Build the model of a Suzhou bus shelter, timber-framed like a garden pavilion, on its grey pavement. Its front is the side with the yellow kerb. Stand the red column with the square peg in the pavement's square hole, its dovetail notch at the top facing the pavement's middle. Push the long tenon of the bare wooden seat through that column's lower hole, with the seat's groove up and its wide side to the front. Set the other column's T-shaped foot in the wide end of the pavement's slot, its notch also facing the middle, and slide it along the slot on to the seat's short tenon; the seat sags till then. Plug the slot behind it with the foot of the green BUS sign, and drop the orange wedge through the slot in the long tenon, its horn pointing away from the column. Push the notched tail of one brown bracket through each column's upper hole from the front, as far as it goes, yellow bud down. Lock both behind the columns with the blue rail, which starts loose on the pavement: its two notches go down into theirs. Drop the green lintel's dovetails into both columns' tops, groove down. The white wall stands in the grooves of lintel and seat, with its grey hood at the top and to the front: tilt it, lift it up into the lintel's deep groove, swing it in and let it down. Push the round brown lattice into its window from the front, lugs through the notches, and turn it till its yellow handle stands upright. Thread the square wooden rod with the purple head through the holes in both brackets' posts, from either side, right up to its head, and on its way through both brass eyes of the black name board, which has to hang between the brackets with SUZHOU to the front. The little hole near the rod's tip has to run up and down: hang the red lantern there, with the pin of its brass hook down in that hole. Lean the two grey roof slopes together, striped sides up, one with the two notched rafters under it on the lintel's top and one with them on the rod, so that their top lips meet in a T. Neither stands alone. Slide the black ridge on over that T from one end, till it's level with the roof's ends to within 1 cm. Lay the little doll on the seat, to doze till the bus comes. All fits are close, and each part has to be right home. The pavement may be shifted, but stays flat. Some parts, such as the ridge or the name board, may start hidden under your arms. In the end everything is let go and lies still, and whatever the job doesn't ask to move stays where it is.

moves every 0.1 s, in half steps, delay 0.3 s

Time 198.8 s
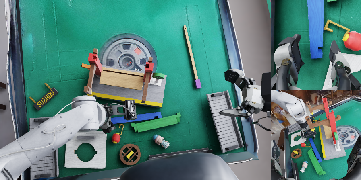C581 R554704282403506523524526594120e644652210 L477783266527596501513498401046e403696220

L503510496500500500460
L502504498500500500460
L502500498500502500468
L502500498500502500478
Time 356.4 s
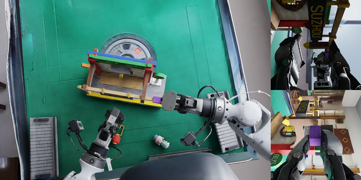C581 R515720278402500518499400495018e629708208 L485731271540498592497400499043e414709153

R490504500515500496490
R489502502502500500490
R489500502483500503490
R490500500496500501490
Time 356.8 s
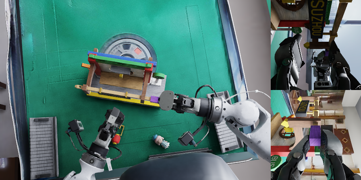C581 R513720278402500518499400495018e628709208 L485731271540498592497400499043e414709153

R490502500517500497490
R490502500504500499490
R489500502483500503490
R489500502496500501490
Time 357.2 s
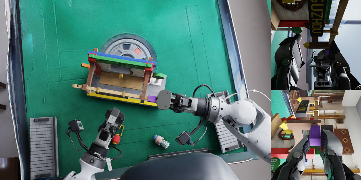C581 R511720278402500518499400494018e627710209 L485731271540498592497400499043e414709153

R490502500515500496490
R494502501502500500490
R498500500483500503490e491510494
R500502500492500501490
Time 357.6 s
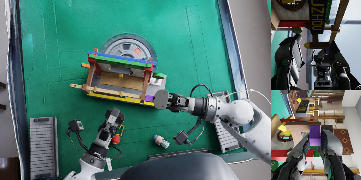C581 R509720279402501518498400494018e626712209 L485731271540498592497400499043e414709153

R500502500506500499490
hold
hold
hold
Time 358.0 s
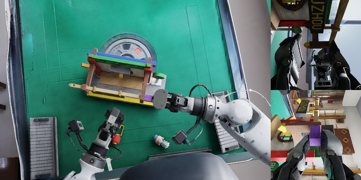C581 R509720279402500518499400498018e625713209 L485731271540498592497400499043e414709153

hold
R500502500498500500518
R500502500498500500518
R500502500500500500515
hold
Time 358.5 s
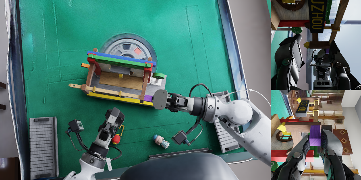C581 R509720279402500518499400497020e625713209 L485731271540498592497400499043e414709153

hold
hold
hold
R519502497
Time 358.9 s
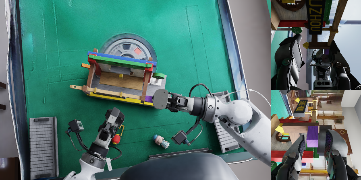C581 R509720279402500518500400497035e625712208 L485731271540498592497400499043e414709153

R534502493
R535502494
R529502495
R523502496
R519502497
R517500497
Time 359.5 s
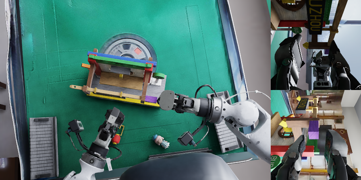C581 R515720278402500518500400497035e628709207 L485731271540498592497400499043e414709153

R517500497
R515500496
R514500498
R511500498
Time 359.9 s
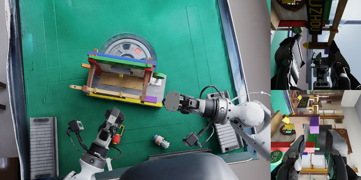C581 R518721277402500518500400497035e630707205 L485731271540498592497400499043e414709153

R506500499
hold
hold
hold
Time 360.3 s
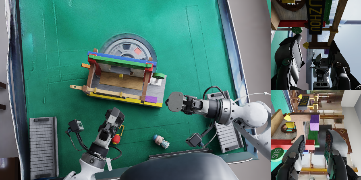C581 R520721277402500518499400497035e632705205 L485731271540498592497400499043e414709153

R508498499487500504540 L491496482500510498500
R516498499476502510540 L481490465499520496500
R528500501463504514540 L486502451496536497500
R538502502454504519540 L497508445496548497500
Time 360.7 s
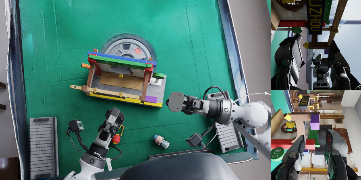C581 R521720277402498518503400503056e632704204 L483730269545497589495400499043e409705154

R549500508446504522540 L503524446495558503509
R555500511439504525529 L511530447498564510509
R558496516439504525513 L513532456501562516506
R560494518437504526500 L517534460501562520500
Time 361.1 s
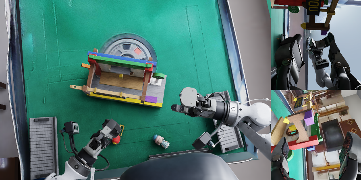C581 R529718278403489523519409538112e634701201 L484732257574499567494400504049e398696160

R560492518439504525500 L516534466500560524500
R558494518439504525500 L515534472501558529500
R552494519439504525500e511476480 L516534474502554535500e506528552
R548494518437504524500e510476477 L520532479504552537500e511532555
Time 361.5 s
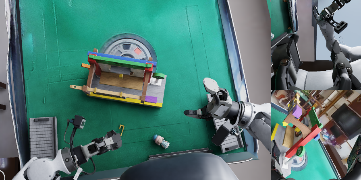C581 R540716281406482531535436569120e637697199 L488739248594510532509400505052e393694170

R540494515439506525500 L519530483506548539500
R529496509444504523500 L518530487505544543500
R518498503452502521500 L518528487504540549500
R510500502461502518500 L518528489506538552500
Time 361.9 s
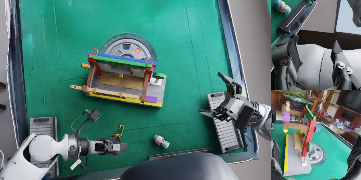C581 R551713286412481544547486587120e640691195 L491749241591541491541409494052e395699183

R504502499467500513500 L515526494506532552500
R501502496476500510500 L512526498506526550500
R499500496487500504500 L508526501508522552500
R499500496 L504528503505518554500
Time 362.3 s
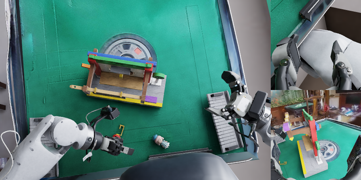C581 R553713287415483550548514586120e641687193 L492756238567569474567428481052e399703197

L501526508506512552500e535478607
L496528513506508552500e539464610
L478530525508504552500
L473530530508500550500
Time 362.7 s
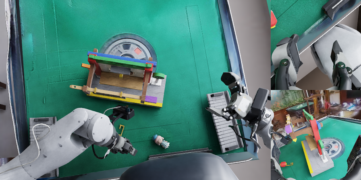C581 R553713287416484552548520585120e641685193 L493762238533590471587459471052e406703214

L463530541508498540500
L453528549507498532500
L454526543503498519500
L465522531501500508500
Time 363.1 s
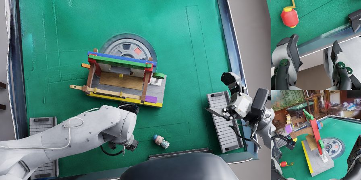C581 R553713287416484551548520585120e641685193 L486769245499597476595494470052e413696231

L479514517e494480509
L491504505e496482510
L493498505
hold
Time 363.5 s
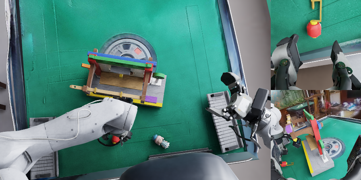C581 R553713287416484551548520585120e641685193 L481773250494597476596499471052e415693235

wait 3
L499522496
L497538491
L498536488
L500530490498500498500e503496505
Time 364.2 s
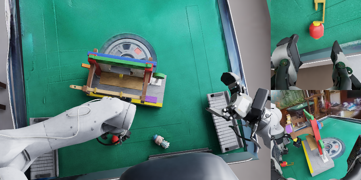C581 R553713287416484551548520585120e641685193 L480774251493597478596500471052e414692236

L501528492e503490509
L497524495
L500516498
L501514496
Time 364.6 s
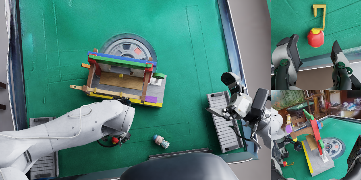C581 R553713287416484551548520585120e641685193 L480780249494597477596499471052e415693235

L501514494e505494507
L501516494e505492509
L498514498
L498516498
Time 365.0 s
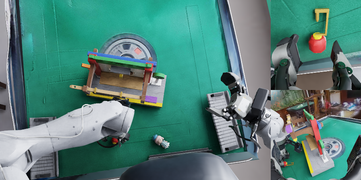C581 R553713287416484551548520585120e641685193 L480783248494597476596499471052e415693236

L501510496500500500460
L503506496498500500460
L502502498500500500461
L502502498500500500470
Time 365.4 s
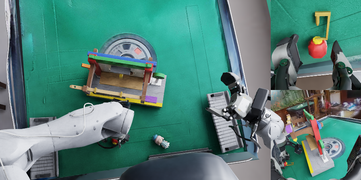C581 R553713287416484551548520585120e641685193 L479786247493597477596499471040e416693236

L502502498500500500470
L502502498500500500470
hold
hold
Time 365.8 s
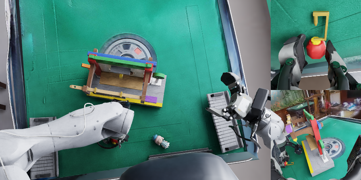C581 R553713287416484551548520585120e641685193 L479785247493597477596500471031e415692236

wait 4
L500478498
L500454500
L499444506511502496490
L500446510522504491490
L497452508534508487490
L492454513545512485490
L484454514547514483490
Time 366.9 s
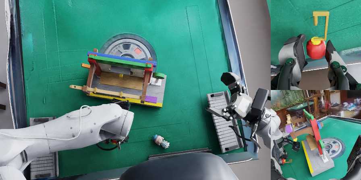C581 R553713287416484551548520585120e641685193 L479777247495598483595499470031e410688234

L477454515548514481490
L469450519552516480490
L460446524554518480490
L450446530554520480490
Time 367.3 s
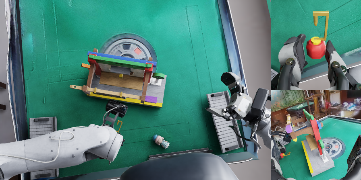C581 R553713287416484551548520585120e641685193 L476766254510596525591501459031e396682220

L441444537554522480490
L432444546552524480490e463432366
L425446553550526480490
L415448563548526477490
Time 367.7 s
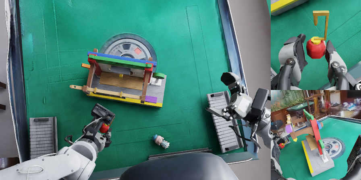C581 R553713287416484551548520585120e641685193 L468754262533575557583506444031e385672198

L414448567546528477490
L418450570540530476490
L426450569534534475490
L441456565528530478490
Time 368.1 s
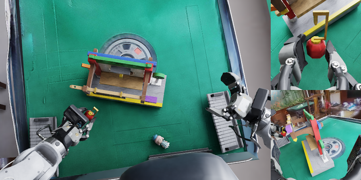C581 R553713287416484551548520585120e641685193 L457744272557547567571512431031e382664185

L456464558522526479490
L474468548514528474490
L480470545511530471490
L498476536505524472490
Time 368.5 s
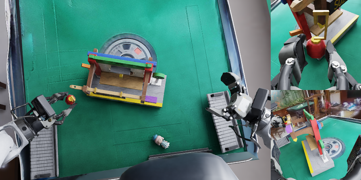C581 R553713287416484551548520585120e641685193 L446735283579521558556515418031e383667191

L512484526498520473490
L520490513498516477490
L521498506497510483490
L514502500495504491490
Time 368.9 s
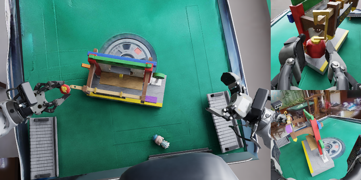C581 R553713287416484551548520585120e641685193 L446730288591501541541506409031e386675203

L504502501
hold
hold
hold
